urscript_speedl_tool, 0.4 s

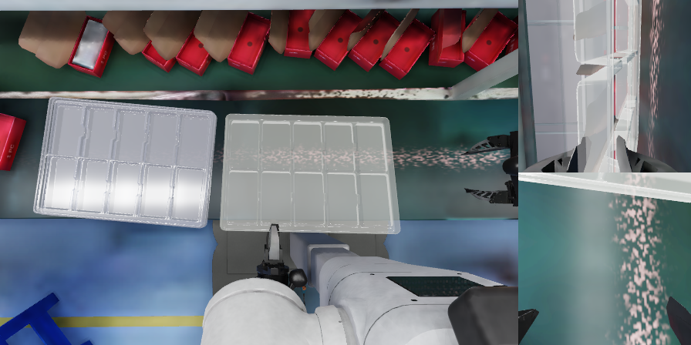R 470 742 63, -47 88 1, 2 0 100, 82. L 40 799 -58, 3 0 100, 0 100 0, 21. Camera 870, 0 100 8, 100 0 0

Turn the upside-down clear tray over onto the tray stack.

speedl(in_tool([0.000, 0.000, 0.000, 0.00, 0.00, 0.00]), a=5) # right
rq_move(0) # right
speedl(in_tool([0.000, -0.026, 0.000, 0.01, -0.01, 0.00]), a=5) # left
rq_move(255) # left
